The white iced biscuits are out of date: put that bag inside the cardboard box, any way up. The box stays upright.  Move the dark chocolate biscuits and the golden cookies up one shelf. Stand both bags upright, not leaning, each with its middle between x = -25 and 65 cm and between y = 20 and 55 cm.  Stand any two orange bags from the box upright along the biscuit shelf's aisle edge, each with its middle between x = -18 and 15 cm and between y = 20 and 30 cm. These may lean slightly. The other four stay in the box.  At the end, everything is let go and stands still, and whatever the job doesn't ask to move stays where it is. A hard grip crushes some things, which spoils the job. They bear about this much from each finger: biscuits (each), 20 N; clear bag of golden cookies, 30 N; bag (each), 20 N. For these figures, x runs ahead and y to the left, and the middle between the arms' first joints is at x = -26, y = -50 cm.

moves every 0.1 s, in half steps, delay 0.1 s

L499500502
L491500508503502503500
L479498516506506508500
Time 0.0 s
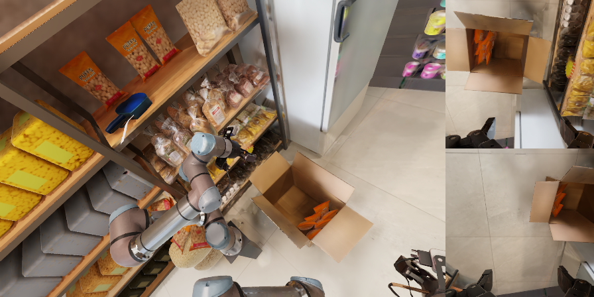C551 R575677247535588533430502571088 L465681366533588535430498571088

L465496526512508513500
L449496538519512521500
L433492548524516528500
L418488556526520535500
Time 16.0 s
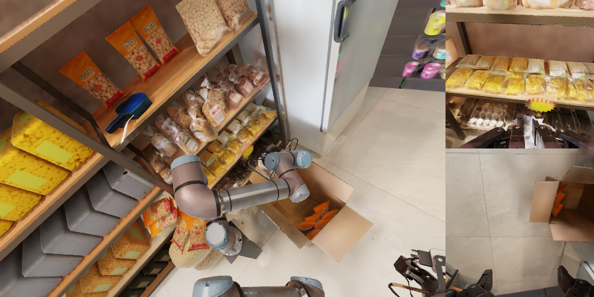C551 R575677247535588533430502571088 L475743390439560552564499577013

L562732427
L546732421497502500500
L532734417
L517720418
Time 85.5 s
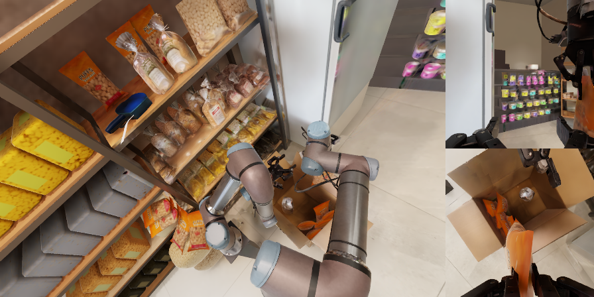C551 R548732360514599502485500599020 L514739375587500550550500413080

L544628338500554500500
L525602369500542500500
L513568411500528500500
L506540447500516500500
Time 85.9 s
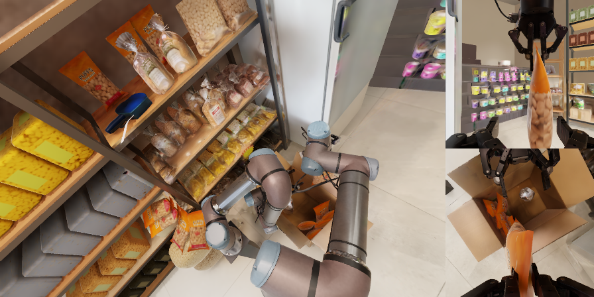C551 R548732360514599502485500599020 L520754357596500530530500404080

L502520473500508500500
L502510486
L501504493
L501502496
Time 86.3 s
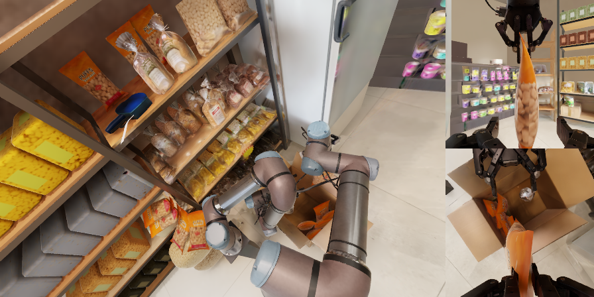C551 R548732360514599502485500599020 L520758352597500525525500403080

hold
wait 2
L516502506
L557508517
L612510532
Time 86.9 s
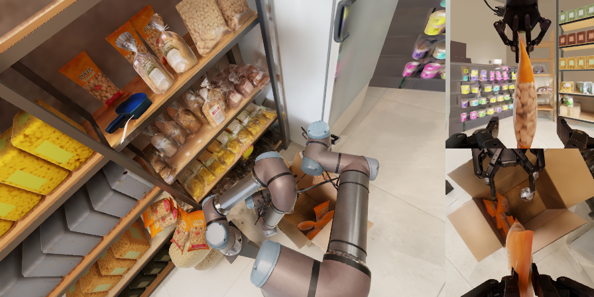C551 R548732360514599502485500599020 L521758352597500524524500403080

L661504542
L684496549
L665488543
L620486531
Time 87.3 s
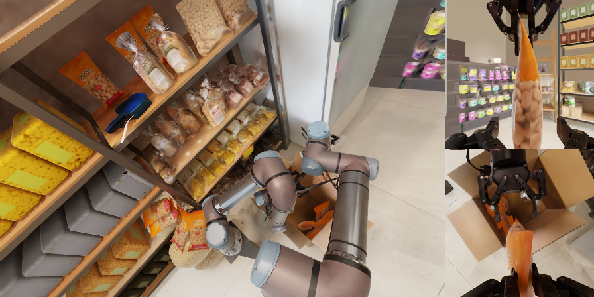C551 R548732360514599502485500599020 L537760356597500524524500403080

L575488519
L541492511
L519494506
L509496502
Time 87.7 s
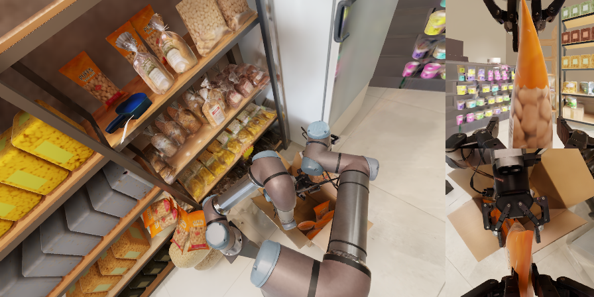C551 R548732360514599502485500599020 L549759359597500524524500403080

L504496501
hold
hold
hold
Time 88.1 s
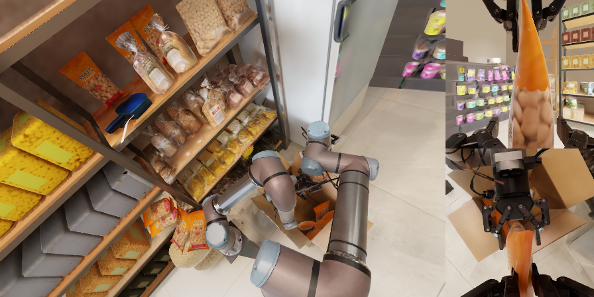C551 R548732360514599502485500599020 L550758359597500524524500403080

L497500500500500500468
L497500500500500500468
L497500500500500500468
hold
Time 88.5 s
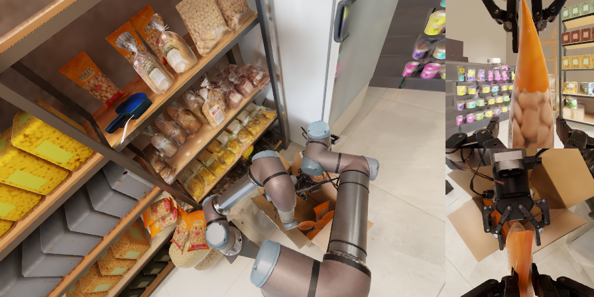C551 R548732360514599502485500599020 L550758359597500525525500403071

L500500500500500500484
hold
hold
hold
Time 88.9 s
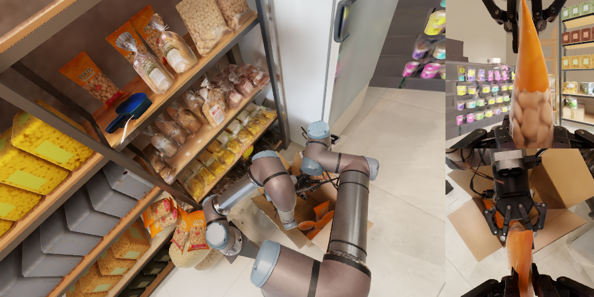C551 R548732360514599502485500599020 L549758359597500525525500403048

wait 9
R500500500500500500531
R500500500500500500531
R500500500500500500531
R500500500500500500531
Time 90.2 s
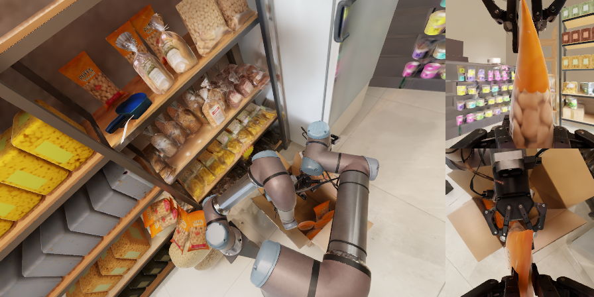C551 R548732360514599502485500599024 L550758359597500525525500403048

R500500500500500500523
R500500500500500500508
hold
hold
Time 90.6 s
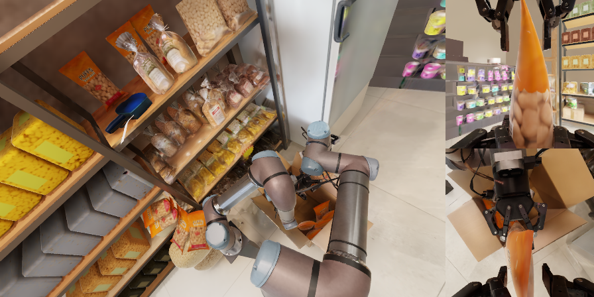C551 R548732360514599502485500599051 L550758359597500525525500403048

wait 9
R504462498
R509378492
R510296479
R509272471
R508314472
R504376477
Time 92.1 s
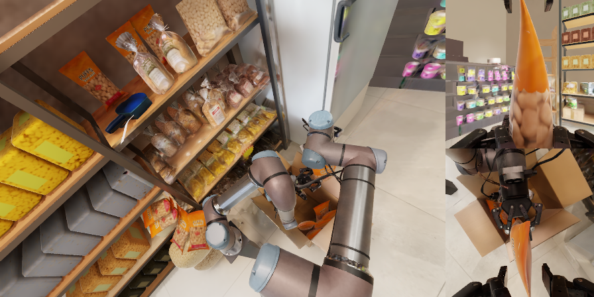C551 R549714358514599502485500599051 L549758359597500525525500403048

R502430486
R502464491
R501482496
R501490498
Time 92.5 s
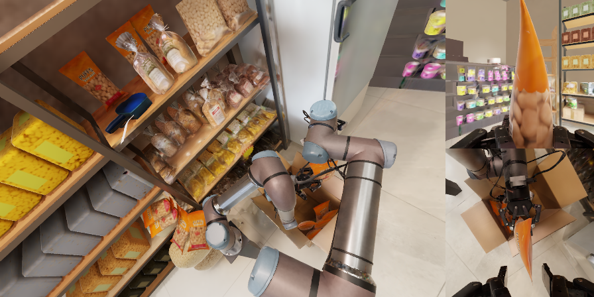C551 R549703356514599502485500599051 L549758359597500525525500403048

R501494498
hold
hold
hold
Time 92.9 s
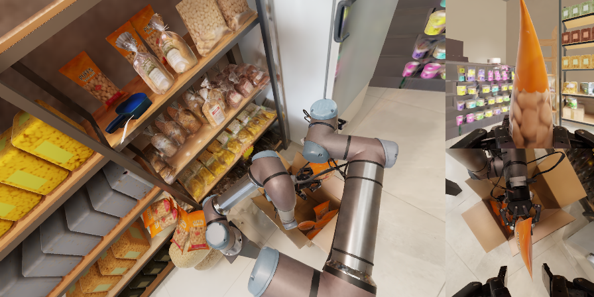C551 R550701356514599502485500599051 L549758359597500525525500403048

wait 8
L496494507
L491476529500494500500
L478446563500484500500
L459410601500472500500
L433372640500460500500
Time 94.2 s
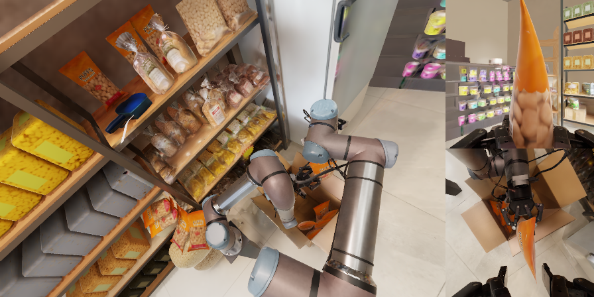C551 R550702356514599502485500599051 L549755362596500527527500404048

L399336674500448500500
L412364643500458500500
L379344657501450498500
L342326667501444498500
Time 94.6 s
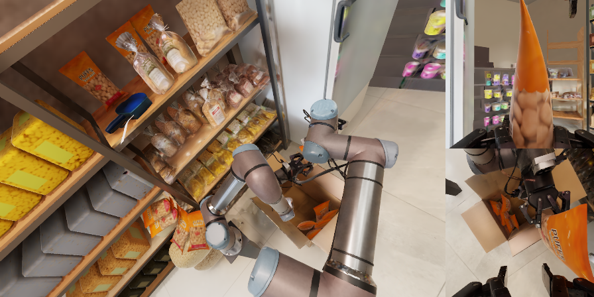C551 R550702356514599502485500599051 L540739380590500544544500410048

L365360634501454498500
L319338645501444498500
L359382604500458500500
L309358613500448500500
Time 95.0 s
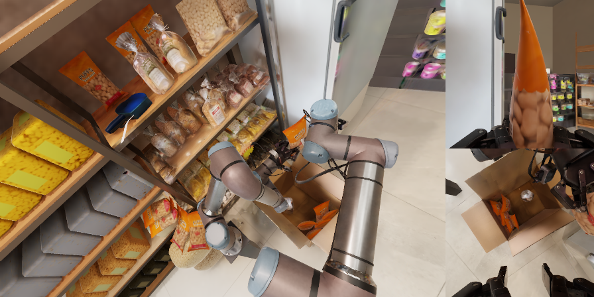C551 R550702356514599502485500599051 L522720398579499561561500421048

L257340613500438500500
L293370589500450500500
L244358582502440501500
L307398554502456501500
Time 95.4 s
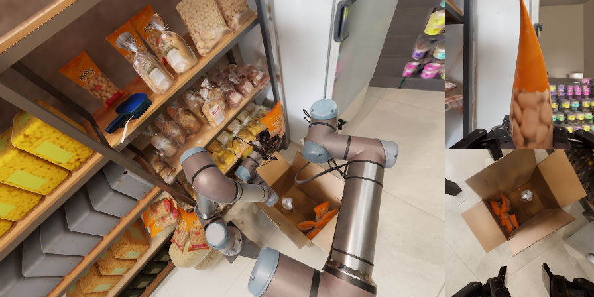C551 R550702356514599502485500599051 L498703411563499577577500437048

L261388546502448501500
L317418530500460500500
L268406520501452498500
L232402503501444498500
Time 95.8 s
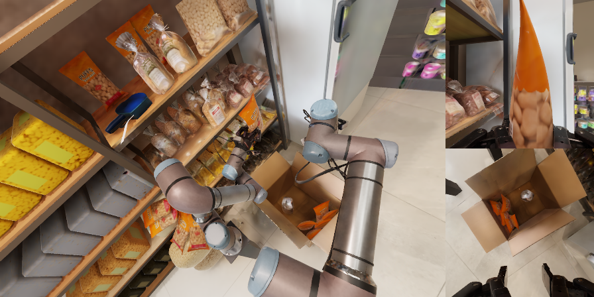C551 R550702356514599502485500599051 L473690417547499588588501453048

L279422498501454498500
L253424482500448500500
L250432466500448500500
L303450469500460500500
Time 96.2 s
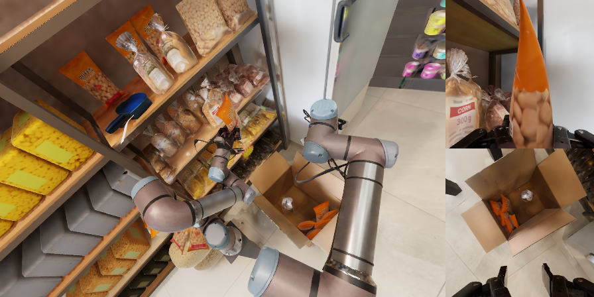C551 R550702356514599502485500599051 L444679417527498596596500473048

L302454458500460500500
L319462454500462500500
L336468452500466500500
L369478460500472500500
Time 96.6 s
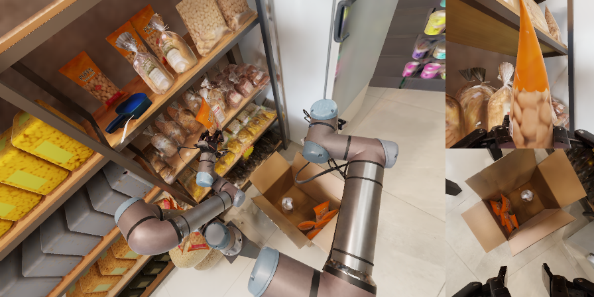C551 R550702356514599502485500599051 L420673413510498599599500490048

L412486470500480500500
L447494482500488500500
L474498491500494500500
L487500497
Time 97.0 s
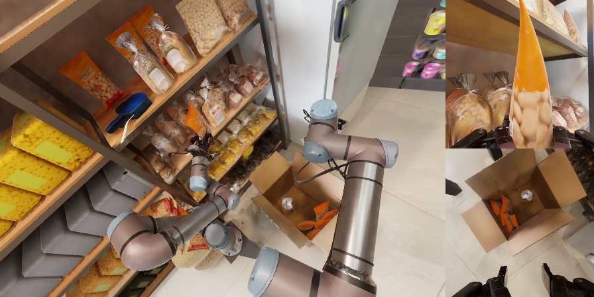C551 R550702356514599502485500599051 L407671409501498600600500499048

L493500499
hold
hold
hold
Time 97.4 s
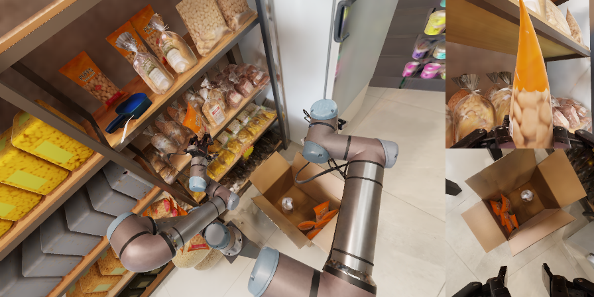C551 R550702356514599502485500599051 L406670408500498600600500500048

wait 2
L499502510
L492506540
L474516583
L446534625
L416556652
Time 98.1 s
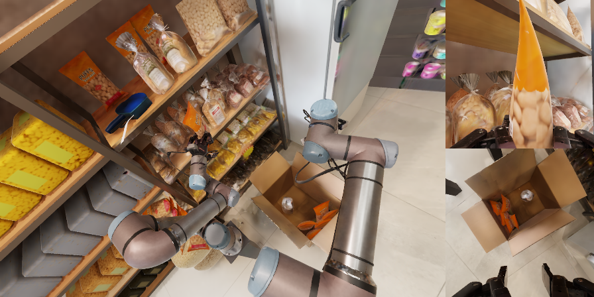C551 R550702356514599502485500599051 L405671413500498600600500500048

L393572653
L395572626
L419556586
L446536551
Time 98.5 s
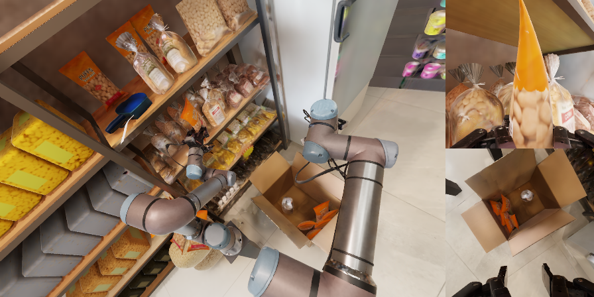C551 R550702356514599502485500599051 L394678430500498600600500500048

L470520527
L486508514
L493502505
L497500503
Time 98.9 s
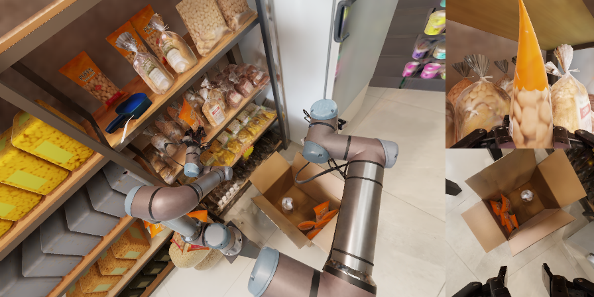C551 R550702356514599502485500599051 L389682434500498600600500500048

hold
L500500500500500500533
L500500500500500500533
L501500498500500500533
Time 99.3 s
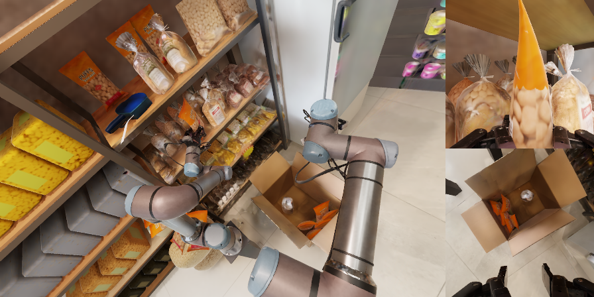C551 R550702356514599502485500599051 L389682435500498600600500500048

L501500498500500500531
L501500498500500500516
hold
hold
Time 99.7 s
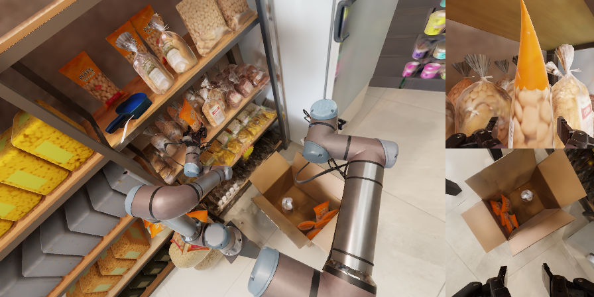C551 R550702356514599502485500599051 L389682435500498600600500500080

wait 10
L502494470
L506486400
L502488334
L498494317
L497500353
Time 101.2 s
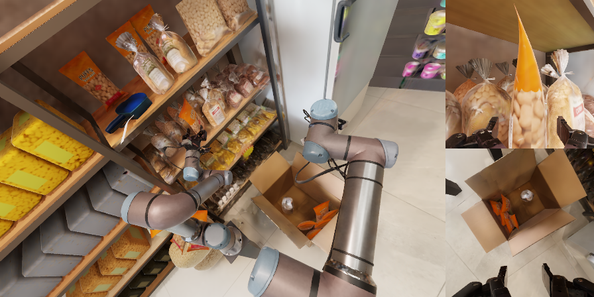C551 R550702356514599502485500599050 L390680425500498600600500500080

L495504401
L497506445
L499504473
L499502489
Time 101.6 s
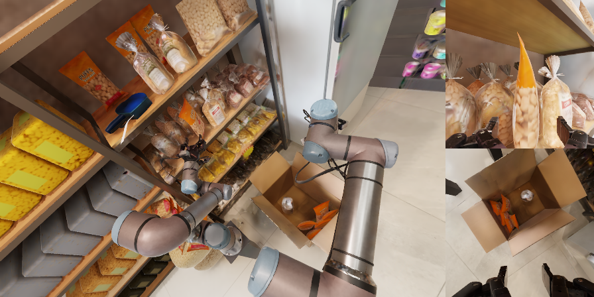C551 R550702356514599502485500599050 L389680411500497600600500500080

L500502494
hold
hold
hold
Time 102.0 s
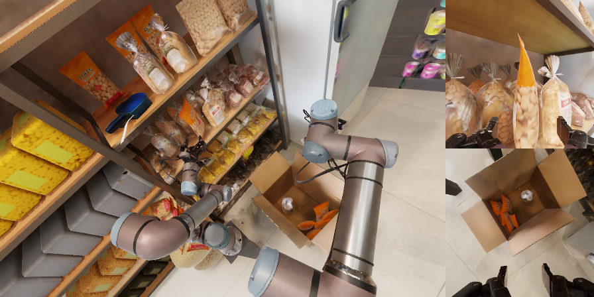C551 R550702356514599502485500599050 L389681409500498600600500500080

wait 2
L513502506500502500500
L550512519500508500500
L605526534500518500500
L670542544500530500500
L734560546497542500500
